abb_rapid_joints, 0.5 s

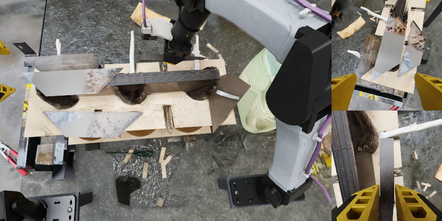R joints 25 126 111 -67 -20 -56, 391 -64 92, -3 36 -93, 99 -12 -8, 21. L joints 20 97 84 -78 39 98, 319 312 178, 19 -61 -77, -97 -23 -7, 92. Camera 64 -12 575, 31 -6 -95, -9 -100 4
T_ROB_R: MoveAbsJ [25.2,126.3,110.5,-66.7,-19.6,-55.7], vmax, fine, tool0;
T_ROB_R: g_MoveTo 20.7;
T_ROB_L: MoveAbsJ [19.5,97.3,84.2,-78.2,39.5,98.3], vmax, fine, tool0;
T_ROB_L: g_MoveTo 92.2;

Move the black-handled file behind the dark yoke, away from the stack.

T_ROB_R: MoveAbsJ [25.3,128.7,102.8,-52.1,-22.4,-57.7], vmax, fine, tool0;
T_ROB_R: g_MoveTo 0.0;
T_ROB_L: g_MoveTo 93.0;
